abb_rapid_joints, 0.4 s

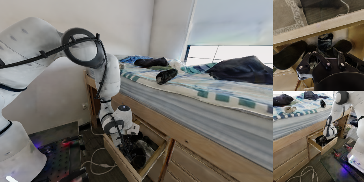R joints -4 47 1 -132 -1 185 -1, 483 -21 -523, 8 0 -100, 5 100 1, 66. Camera 253 -428 120, 52 76 -39, 84 -54 6
MoveAbsJ [-3.8,47.5,0.8,-132.5,-1.1,185.3,-0.7], vmax, fine, tool0;
g_MoveTo 66.2;

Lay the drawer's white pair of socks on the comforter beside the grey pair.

MoveAbsJ [-5.2,36.7,2.0,-139.1,-1.2,179.0,-1.0], vmax, fine, tool0;
g_MoveTo 65.9;
